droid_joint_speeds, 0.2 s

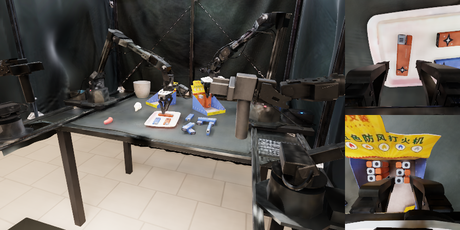R joints -31 -6 41 -7 35 17, 189 -182 81, 23 25 -94, 73 -69 0, 25. L joints -3 30 -2 0 62 -10, -32 12 33, -1 1 -100, -100 -9 0, 45. Camera -979 -378 350, 89 33 -32, 35 -94 0

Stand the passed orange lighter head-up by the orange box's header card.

[0.00, 0.06, -0.01, -0.01, -0.04, 0.01, 1.00, 0.00, 0.04, 0.02, 0.00, -0.06, 0.00, 0.24]
